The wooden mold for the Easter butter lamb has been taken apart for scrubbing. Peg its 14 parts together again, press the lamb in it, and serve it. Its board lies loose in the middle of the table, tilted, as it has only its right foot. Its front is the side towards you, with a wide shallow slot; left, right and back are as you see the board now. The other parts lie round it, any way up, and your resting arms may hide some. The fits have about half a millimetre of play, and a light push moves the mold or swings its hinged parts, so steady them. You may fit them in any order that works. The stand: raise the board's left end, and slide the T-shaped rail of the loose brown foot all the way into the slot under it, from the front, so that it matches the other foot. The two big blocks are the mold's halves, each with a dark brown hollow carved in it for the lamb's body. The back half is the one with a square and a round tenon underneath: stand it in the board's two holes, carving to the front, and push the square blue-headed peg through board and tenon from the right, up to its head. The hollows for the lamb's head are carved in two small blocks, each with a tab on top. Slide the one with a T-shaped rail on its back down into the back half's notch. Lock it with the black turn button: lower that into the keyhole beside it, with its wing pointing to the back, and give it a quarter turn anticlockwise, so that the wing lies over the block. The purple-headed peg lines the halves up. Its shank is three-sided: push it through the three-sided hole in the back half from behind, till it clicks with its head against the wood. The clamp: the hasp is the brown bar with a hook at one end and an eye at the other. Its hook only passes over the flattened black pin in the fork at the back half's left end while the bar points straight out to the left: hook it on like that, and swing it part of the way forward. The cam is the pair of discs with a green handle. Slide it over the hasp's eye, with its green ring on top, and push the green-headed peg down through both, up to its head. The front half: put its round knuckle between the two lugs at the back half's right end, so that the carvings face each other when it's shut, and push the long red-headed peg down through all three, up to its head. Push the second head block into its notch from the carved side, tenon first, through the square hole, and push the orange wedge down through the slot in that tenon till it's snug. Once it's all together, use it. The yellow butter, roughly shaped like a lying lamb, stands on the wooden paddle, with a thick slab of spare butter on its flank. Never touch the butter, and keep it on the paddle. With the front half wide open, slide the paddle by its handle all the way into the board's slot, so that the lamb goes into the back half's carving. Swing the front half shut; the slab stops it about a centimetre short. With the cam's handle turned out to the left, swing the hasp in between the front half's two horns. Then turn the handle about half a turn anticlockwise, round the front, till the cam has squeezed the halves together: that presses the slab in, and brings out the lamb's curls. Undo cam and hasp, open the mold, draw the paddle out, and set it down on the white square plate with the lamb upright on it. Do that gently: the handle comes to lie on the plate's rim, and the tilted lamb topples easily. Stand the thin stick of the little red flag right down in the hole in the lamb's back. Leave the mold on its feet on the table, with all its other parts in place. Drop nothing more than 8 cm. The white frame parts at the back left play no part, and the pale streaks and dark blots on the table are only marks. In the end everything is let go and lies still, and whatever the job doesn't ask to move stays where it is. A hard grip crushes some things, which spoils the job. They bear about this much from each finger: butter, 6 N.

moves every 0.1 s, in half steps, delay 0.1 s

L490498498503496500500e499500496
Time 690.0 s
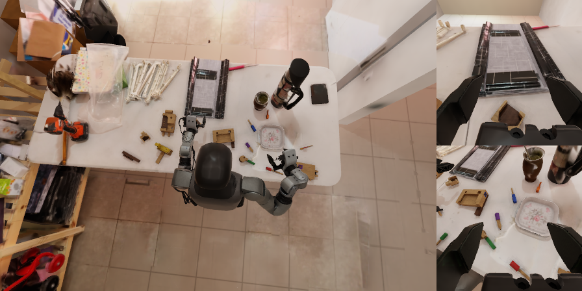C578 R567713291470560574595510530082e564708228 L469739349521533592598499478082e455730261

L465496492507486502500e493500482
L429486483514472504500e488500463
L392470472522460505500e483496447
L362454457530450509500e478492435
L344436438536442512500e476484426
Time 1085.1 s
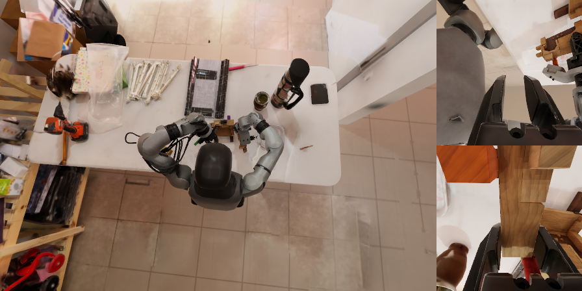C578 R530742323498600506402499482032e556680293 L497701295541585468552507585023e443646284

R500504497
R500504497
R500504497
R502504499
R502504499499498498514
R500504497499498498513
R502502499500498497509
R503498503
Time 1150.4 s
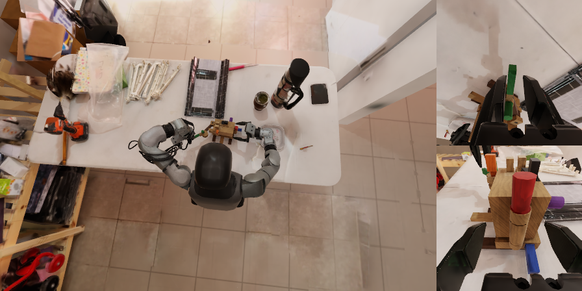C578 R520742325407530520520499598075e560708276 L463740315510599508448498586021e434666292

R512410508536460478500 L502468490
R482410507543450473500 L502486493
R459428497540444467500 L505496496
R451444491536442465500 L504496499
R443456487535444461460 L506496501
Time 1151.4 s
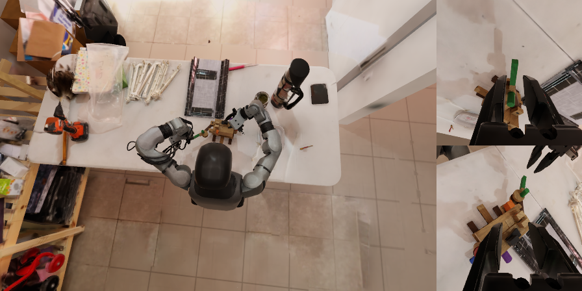C578 R509716324433572482440461570032e556687291 L463734314510599506449500586021e432663289

R463508505539466440500
R469514507539470440500
R480514514540472442500
R481514515543470442500
R488518510537474450500e445460506
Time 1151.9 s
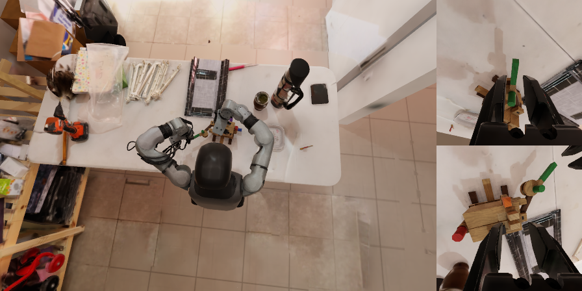C578 R499718325480598497408482534032e543674297 L463734314511599506449500586021e432663289

R492520506530476455500e450462502
R499514506517488473500
R501508504508496488500
R502496509
R499492508
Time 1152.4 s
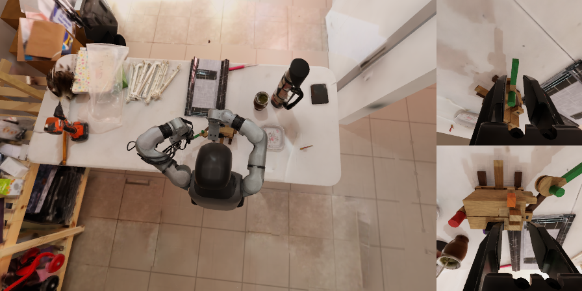C578 R498722325503599511402501519032e536669298 L463734314511599506449500586021e432663289

R496490508
R496490508
R498492507
R498496504
R497496503
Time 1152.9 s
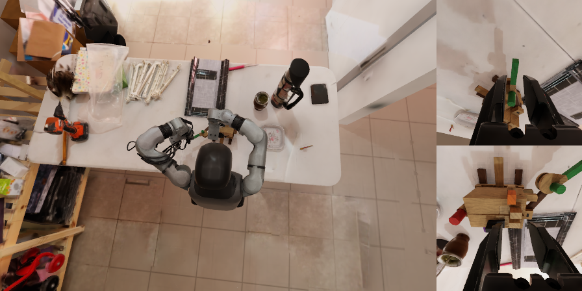C578 R498721326504599512402501519032e535668298 L463734314511599506449500586021e432663289

R497498503
hold
hold
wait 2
R500518500
R498534501499498498500
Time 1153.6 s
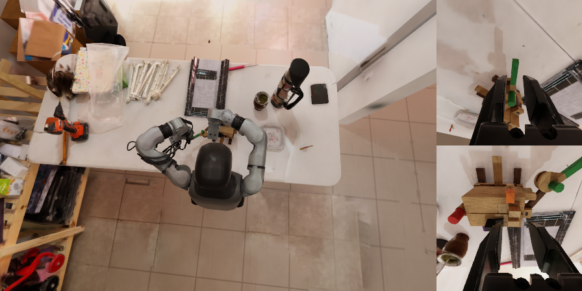C578 R498721326503599512402501520032e535668298 L463734314511599506449500586021e432663289

R501550502
R507556505
R509546505
R508536504e493506501
R507522502e494498499
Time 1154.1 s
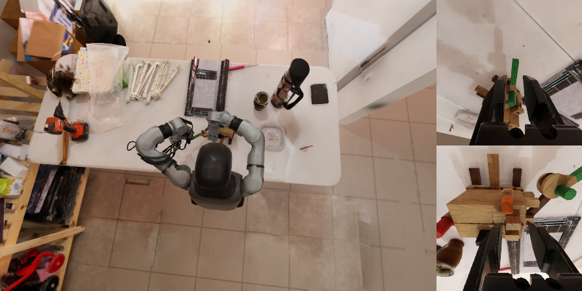C578 R497729327503599512402500519032e534673299 L463734314511599506449500586021e432663289

R507516499
R503510497
R503506497
R503504497499502498476
R502504496499502498476
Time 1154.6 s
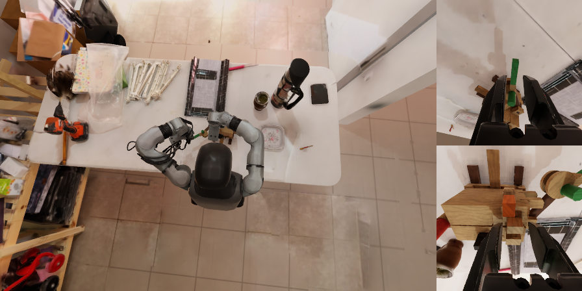C578 R498732328504599513402501518026e533672299 L463734314511599506449500586021e432663289

R502504496497500500488
R500504497497500500489
R500504497497500500489
R500504497
R500502497
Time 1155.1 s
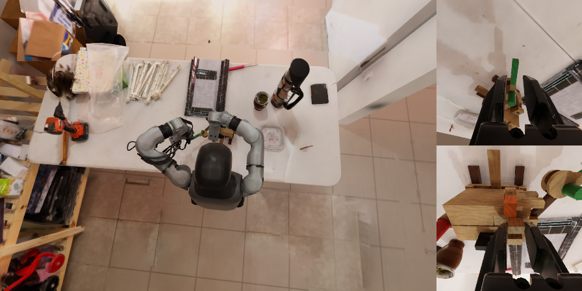C578 R498732328504599513402502519020e533672299 L463734314511599506449500586021e432663289

R500502497
R500502497
R500502497
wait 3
R500502487500486500490
R500500474500474500490
R503502459499454498490
R504502451499444498490
R510502446499438498490
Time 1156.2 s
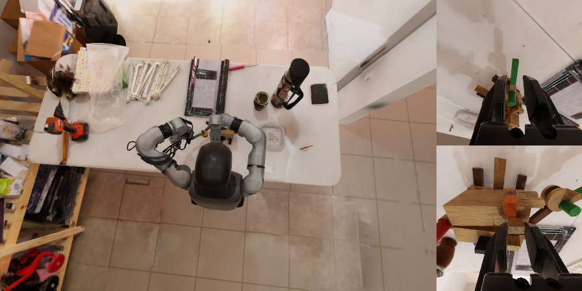C578 R498732323502599513400501502020e536671298 L463734314511599506449500586021e432663289

R514502445500436497490
R520502445500436497490
R524502447500434497490
R529500450502434499490
R533500455502434499490e539510491
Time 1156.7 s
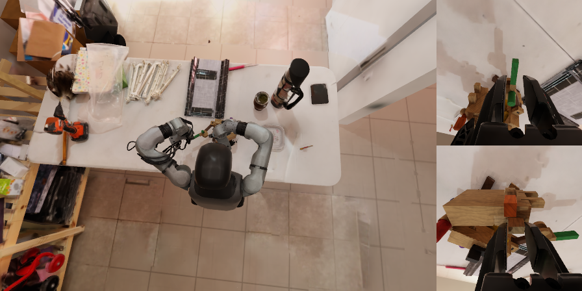C578 R502732312496599511410502457020e542669297 L463734314511599506449500586021e432663289

R538500459502436499490e541516490
R539500463502436499490
R545500466500434497490
R547500469500434497490
R550500475502436499490
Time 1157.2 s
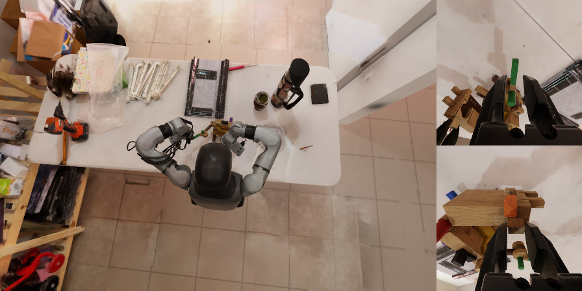C578 R509732304493599508436502423020e550670295 L463734314511599506449500586021e432663289

R552500481502436499490
R554498487502436499490
R555498492502436499490
R546496499503448497490
R537498501503458497490
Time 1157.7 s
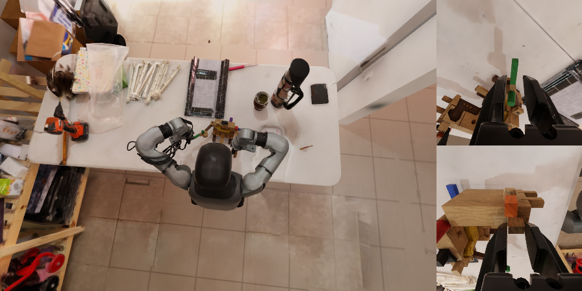C578 R521732300489599502482500402020e560676290 L463734314511599506449500586021e432663289

R517500505503476500490
R506506501501488502490
R497506500
hold
R498500504
